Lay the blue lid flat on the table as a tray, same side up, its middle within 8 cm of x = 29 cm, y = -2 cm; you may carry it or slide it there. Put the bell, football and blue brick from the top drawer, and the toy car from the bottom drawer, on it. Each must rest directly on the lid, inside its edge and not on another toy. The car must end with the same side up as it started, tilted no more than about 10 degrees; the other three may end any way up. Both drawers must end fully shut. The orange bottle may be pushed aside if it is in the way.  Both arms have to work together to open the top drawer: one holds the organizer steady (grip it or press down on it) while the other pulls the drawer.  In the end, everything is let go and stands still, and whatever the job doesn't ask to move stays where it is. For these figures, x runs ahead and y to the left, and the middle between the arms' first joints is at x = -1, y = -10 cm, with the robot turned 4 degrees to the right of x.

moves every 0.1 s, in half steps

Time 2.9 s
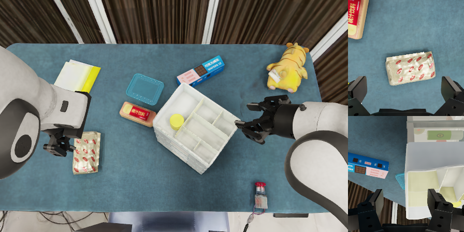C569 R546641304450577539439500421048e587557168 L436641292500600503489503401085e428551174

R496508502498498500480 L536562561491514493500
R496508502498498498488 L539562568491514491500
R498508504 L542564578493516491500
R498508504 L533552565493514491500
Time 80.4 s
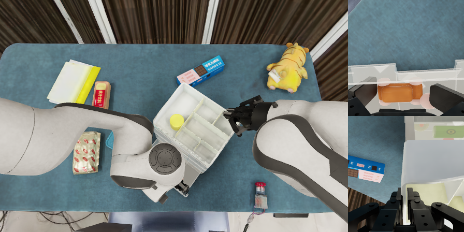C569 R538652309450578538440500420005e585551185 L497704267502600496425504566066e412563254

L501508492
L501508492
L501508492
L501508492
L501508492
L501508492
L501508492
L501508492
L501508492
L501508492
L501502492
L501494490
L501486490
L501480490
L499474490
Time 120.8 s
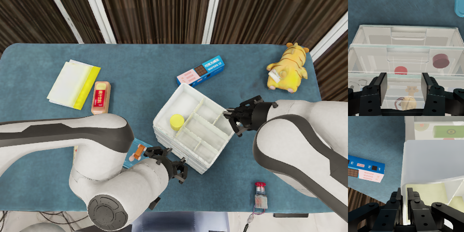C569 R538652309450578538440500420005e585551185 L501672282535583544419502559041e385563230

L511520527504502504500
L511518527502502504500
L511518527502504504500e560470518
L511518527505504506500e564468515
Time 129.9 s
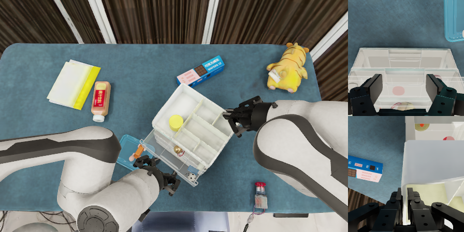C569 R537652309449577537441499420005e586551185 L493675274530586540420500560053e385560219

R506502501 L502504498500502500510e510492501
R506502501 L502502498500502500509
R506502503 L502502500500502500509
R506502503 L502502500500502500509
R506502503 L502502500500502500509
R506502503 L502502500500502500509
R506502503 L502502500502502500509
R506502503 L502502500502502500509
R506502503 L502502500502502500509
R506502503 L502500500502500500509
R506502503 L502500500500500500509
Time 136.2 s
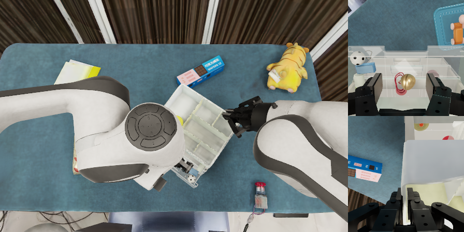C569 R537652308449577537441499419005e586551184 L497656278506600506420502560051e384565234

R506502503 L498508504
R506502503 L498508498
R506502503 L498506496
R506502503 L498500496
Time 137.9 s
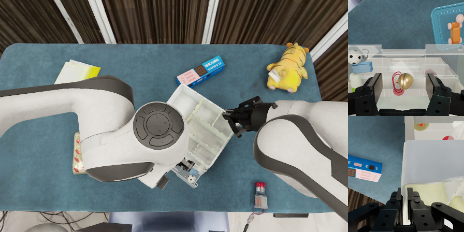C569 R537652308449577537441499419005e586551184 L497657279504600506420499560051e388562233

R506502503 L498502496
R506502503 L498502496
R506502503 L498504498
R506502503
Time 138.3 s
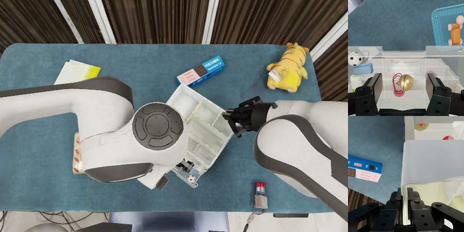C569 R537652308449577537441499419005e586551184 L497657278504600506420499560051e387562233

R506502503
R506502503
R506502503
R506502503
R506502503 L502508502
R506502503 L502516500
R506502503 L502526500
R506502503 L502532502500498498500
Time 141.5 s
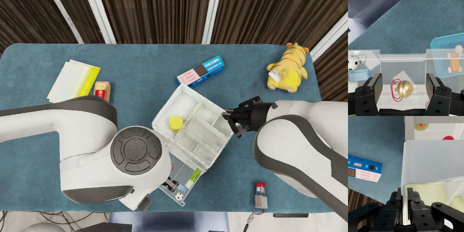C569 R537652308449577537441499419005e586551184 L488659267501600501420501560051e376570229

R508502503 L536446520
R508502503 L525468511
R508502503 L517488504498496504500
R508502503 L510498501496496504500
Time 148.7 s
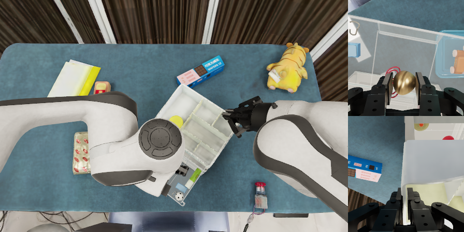C569 R537652308449577537441499419005e586551184 L493672274499600502410498544026e390562236

R508502503 L457416515491472495490
R508502503 L436416523487458493490
R508502503 L424422526485452490490
R508502503 L422438524485448490490
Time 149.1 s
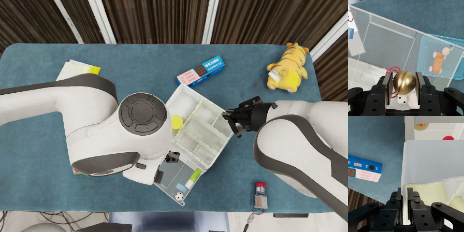C569 R537652308449577537441499419005e586551184 L484659280498600498403498525026e382565229

R508502503 L426452520485448490490
R508502503 L432468519485446490490e445536451
R508502503 L434478519485448492490e455530456
R508502503 L438490519485448492490
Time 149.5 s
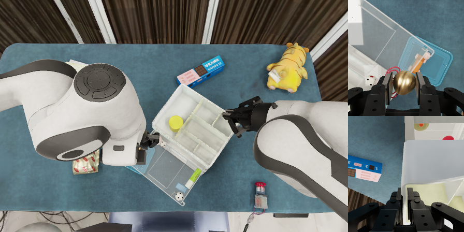C569 R537652308449577537441499419005e586551184 L473654285502600494400502498026e374569222

R508502503 L440500520485448492490
R508502503 L442516522483446492490
R508502503 L444526522483446492490
R508502503 L450538521483446492490
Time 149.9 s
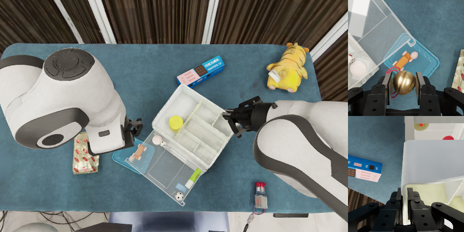C569 R537652308449577537441499419005e586551184 L464654289505599490403502475026e372571217

R508502503 L456544523485446492490
R508502503 L462554524485446492490
R508502503 L464560524485446493490
R508502503 L466570524485444495490e516482502
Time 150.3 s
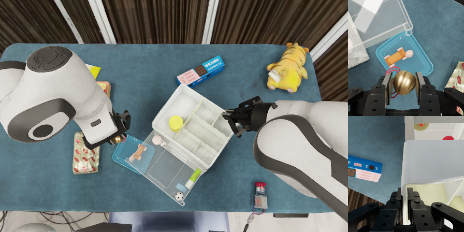C569 R537652308449577537441499419005e586551184 L457662292513598485415503447026e370572216

R508502503 L468576523486444497490e523476508
R508502503 L470586521488444499490
R508502503 L474592521488446499490
R508502503 L481602514488448501490
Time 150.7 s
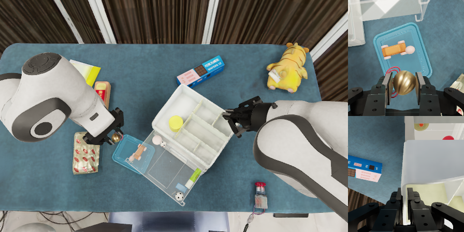C569 R537652308449577537441499419005e586551184 L453671295520596483430501428026e371572217

R508502503 L489602509488452503490
R508502503 L495582507492464505490
R508502503 L498572502494472505490
R508502503 L500562502496478504490
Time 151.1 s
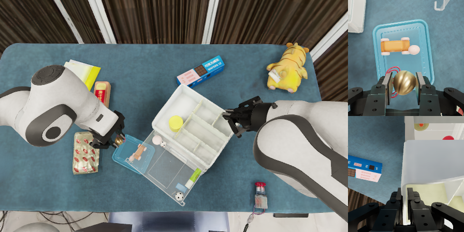C569 R537652308449577537441499419005e586551184 L453684296524595481447496415026e374570223

R508502503 L498556502498480504490
R508502503 L498550500500486504490
R508502503 L496544500503490506490
R508502503 L496538500503494506490
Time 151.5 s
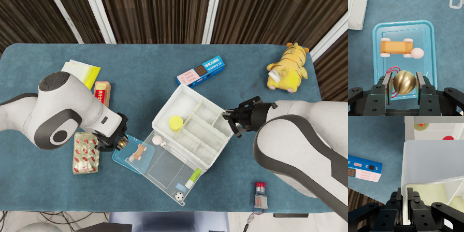C569 R537652308449577537441499419005e586551184 L454690295526595480453495412026e375570227

R508502503 L492530503505494506490e516490514
R508502503 L492528503505496506490e513492513
R508502503 L492528503505496506490
R508502503 L494528501504498504490
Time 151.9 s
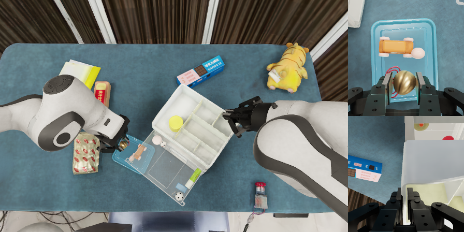C569 R537652308449577537441499419005e586551184 L454693295525595480453494412026e376570229

R508502503 L496530500
R508502503 L494524503
R508502503 L492518503504498504490
R508502503 L490512505504498504490
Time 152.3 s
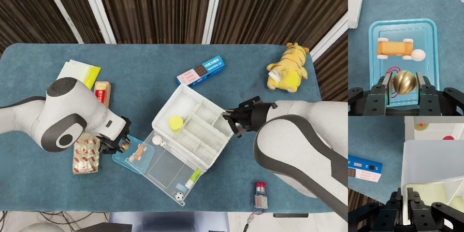C569 R537652308449577537441499419005e586551184 L455695294525595480453494412026e376570230

R508502503 L491510507504496504490
R508502503 L491510507506496503490
R508502503 L491510507506498503490
R508502503 L490510503
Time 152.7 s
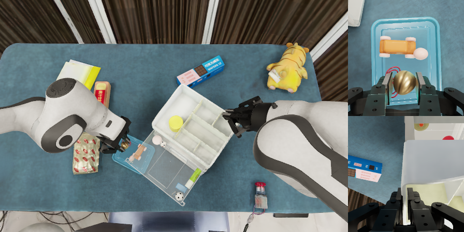C569 R537652308449577537441499419005e586551184 L455695295525595482454495411026e376570230

R508502503 L490508499
R508502503 L494504499
R508502503
R508502503
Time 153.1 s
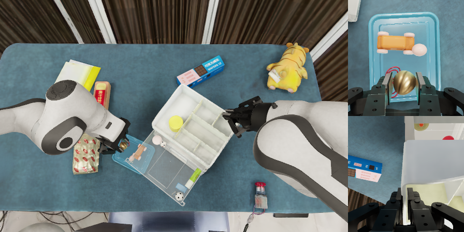C569 R537652308449577537441499419005e586551184 L454696295524596483454495411026e378569230

R508502503
R508502503
R508502503
R508502503
R508502503
R508502503
R508502503
R508502503
R508502503 L504508500
R508502503 L508518497
R508502503 L510526495
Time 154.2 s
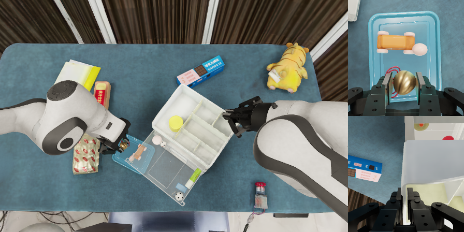C569 R537652308449577537441499419005e586551184 L454697295523596483454496411026e378569231

R508502503 L509530493
R508502503 L510526495
R508502503 L508522495
R508502503 L506520497
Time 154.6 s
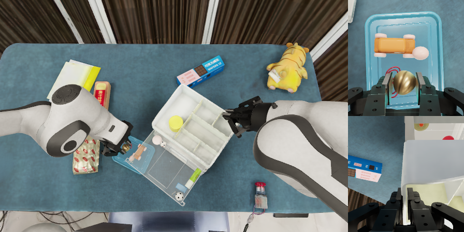C569 R537652308449577537441499419005e586551184 L455700294524596483453496412026e379569234

R508502503 L504516498
R508502503 L504518498
R508502503 L504520498
R508502503 L504518498
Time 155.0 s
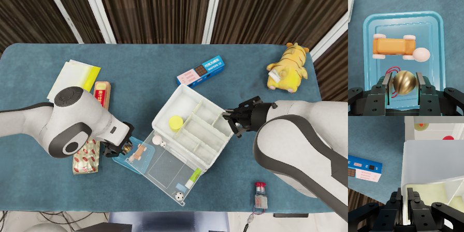C569 R537652308449577537441499419005e586551184 L456702293524596483453496412026e379570236

R508502503 L502514500
R508502503 L502508500
R508502503 L500506502
R508502503 L498504502
R508502503 L498504502
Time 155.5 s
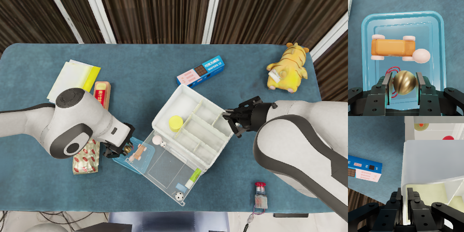C569 R537652308449577537441499419005e586551184 L456703293524596483454496412026e380570237

R508502503 L500504502
R508502503
R508502503
R508502503
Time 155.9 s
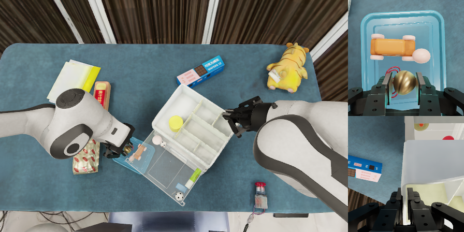C569 R537652308449577537441499419005e586551184 L456704293524596483454495411026e380570237

R508502503
R508502503
R508502503
R508502503
R508502503
R508502503
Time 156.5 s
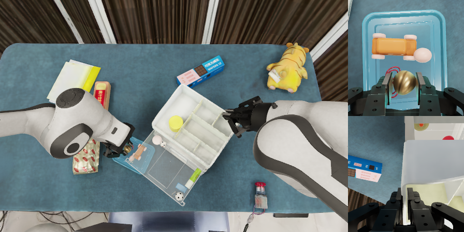C569 R537652308449577537441499419005e586551184 L456704293524596483454496411026e380570237

R508502503
R508502503
R508502503 L500500500498500500514
R508502503 L500500500498500500510
R508502503 L500500500498500500510
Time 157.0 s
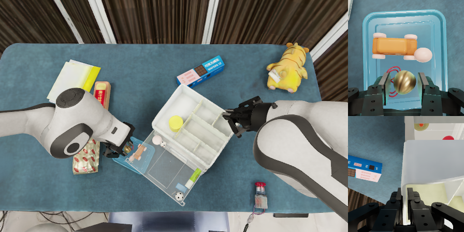C569 R537652308449577537441499419005e586551184 L456704294524596483454496411033e380570237

R508502503
R508502503
R508502503
R508502503
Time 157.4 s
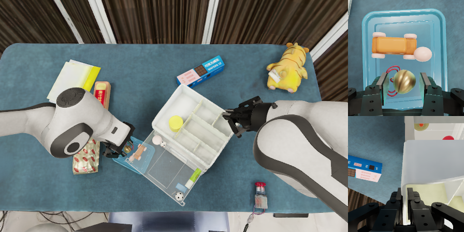C569 R537652308449577537441499419005e586551184 L455704294523596483454495411036e380570237

R508502503
R508502503
R508502503
R508502503
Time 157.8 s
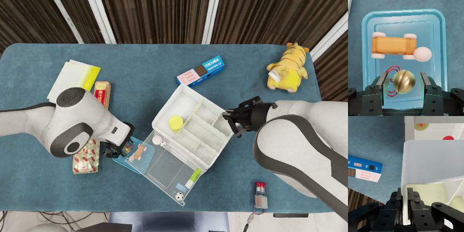C569 R537652308449577537441499419005e586551184 L456704294523596482454495411036e380571237

R508502503
R508502503
R508502503 L496484502
R508502503 L492470505
R508502503 L489444507
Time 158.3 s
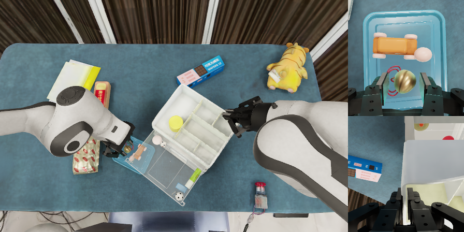C569 R537652308449577537441499419005e586551184 L456703294523596482454494411036e379571237

R508502503 L485420510502502500500
R508502503 L488388505504504504500
R508502503 L492364499507508505500
R508502503 L503352488507510507500
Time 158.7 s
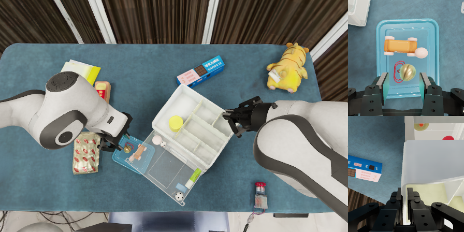C569 R537652308449577537441499419005e586551184 L455686296520596483455494411036e378567226

R508502503 L512348479507512509500
R508502503 L530358465507512511500
R508502503 L545366453507512513500e486502443
R508502503 L570386436506512515500e495500468
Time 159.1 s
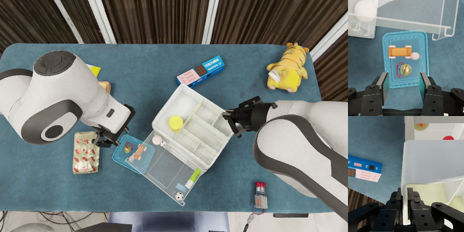C569 R537652308449577537441499419005e586551184 L460663294513598487450495413036e378565216

R508502503 L589404424506512517500
R508502503 L592440420504510518500
R508502503 L588468422504510518500
R508502503 L583490425502508518500
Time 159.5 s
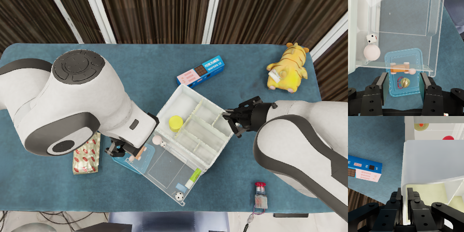C569 R537652308449577537441499419005e586551184 L474650285507599491447496415036e378564215

R508502503 L556506442500506516500
R508502503 L552518442500506516500
R508502503 L554526442502506518500
R508502503 L566530437502506522500
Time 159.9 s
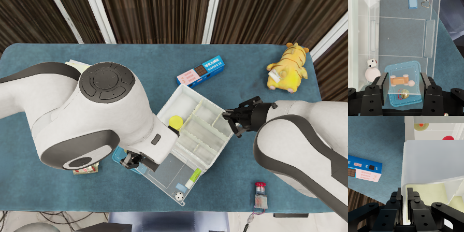C569 R537652308449577537441499419005e586551184 L483648278504600492445496417036e381563219

R508502503 L555532446502506520500
R508502503 L559538446502506522500e583450524
R508502503 L563542447504506520500e591448523
R508502503 L569540447504506520500
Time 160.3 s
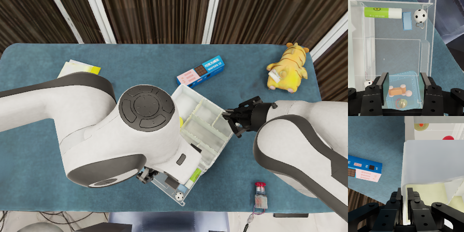C569 R537652308449577537441499419005e586551184 L492649270499600493443494418036e387559223

R508502503 L573540444504504518500
R508502503 L567540451504504518500
R508502503 L552540462504502518500
R508502503 L536550474504502516500
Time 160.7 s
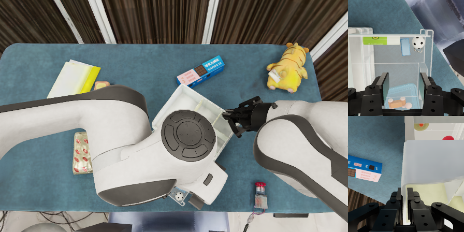C569 R537652308449577537441499419005e586551184 L501650264496600494441493419036e395555226

R508502503 L522556482503502514500
R508502503 L514558484501500512500
R508502503 L505558485501500510500
R508502503 L501558488501500508500
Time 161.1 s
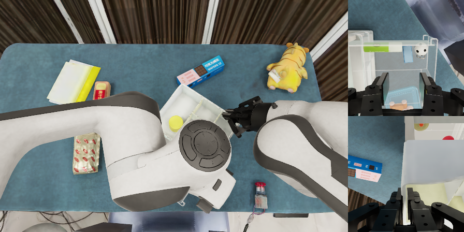C569 R537652308449577537441499419005e586551184 L504653263493600496441493419036e401553226

R508502503 L497558488501500508500
R508502503 L495560486499500508500
R508502503 L493562487499500508500
R508502503 L491562487499500508500
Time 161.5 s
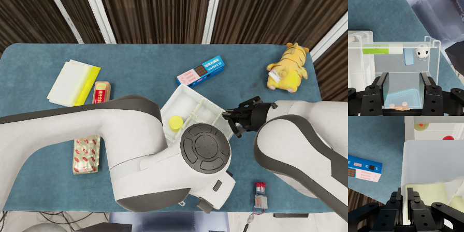C569 R537652308449577537441499419005e586551184 L504656262493600496441493419036e402552226

R508502503 L493556487499500508500
R508502503 L493550489499502508500
R508502503 L493544489499502508500
R508502503 L495542488499502506500
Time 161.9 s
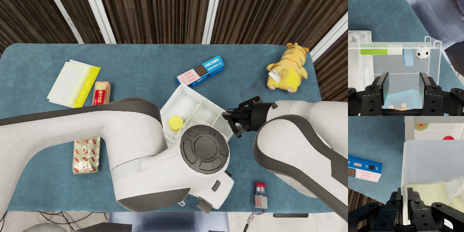C569 R537652308449577537441499419005e586551184 L504657262493600496442492419036e403552226

R508502503 L495542488501502506500
R508502503 L495542488501502506500
R508502503 L493538489499502508500
R508502503 L493528495499500506500
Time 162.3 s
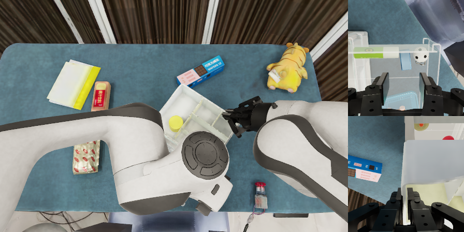C569 R537652308449577537441499419005e586551184 L503661261491599496442491419036e405551225

R508502503 L498514500
R508502503 L500504502
R508502503 L500496502
R508502503 L500492502
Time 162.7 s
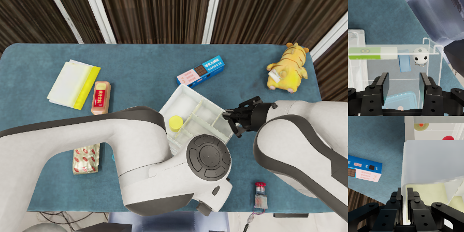C569 R537652308449577537441499419005e586551184 L503663261489599496442490419036e408550225

R508502503 L502490502
R508502503 L500492502
R508502503 L500492500
R508502503 L498494498
R508502503 L498496498
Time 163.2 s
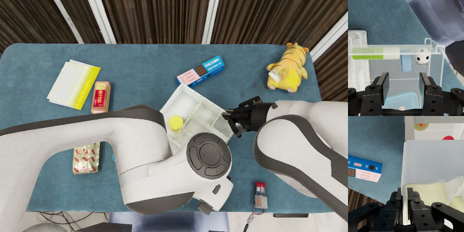C569 R537652308449577537441499419005e586551184 L504663261490599496442490419036e408550225

R508502503 L496496496
R508502503 L496496496
R508502503 L496504496502496502486
R508502503 L493514495502492504486
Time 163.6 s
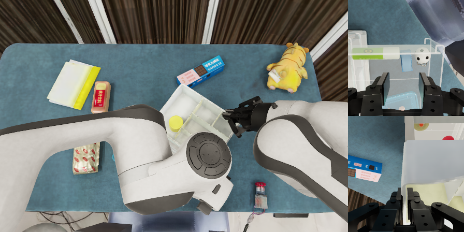C569 R537652308449577537441499419005e586551184 L504663261490599496442490419029e408550225

R508502503 L493522495505488506487
R508502503 L491530493505482510500
R508502503 L491532495505484508500
R508502503 L494534499507488507500
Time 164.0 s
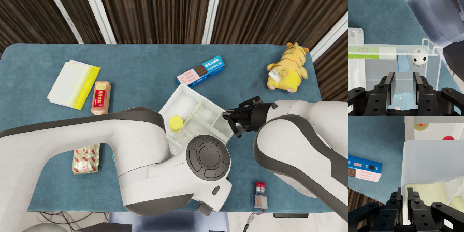C569 R537652308449577537441499419005e586551184 L503664260489599495445490417023e408550225

R508502503 L498536502507492505500
R508502503 L500536504507492505500
R508502503 L501538506506494503500
R508502503 L499538506506494503500
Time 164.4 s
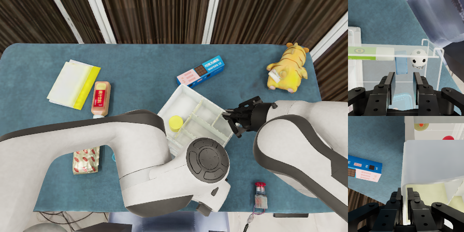C569 R537652308449577537441499419005e586551184 L502667260488599495446489417023e410549225

R508502503 L498538504506494503500
R508502503 L498536504506494503500
R508502503 L498536504506494503500
R508502503 L501536506506494503500
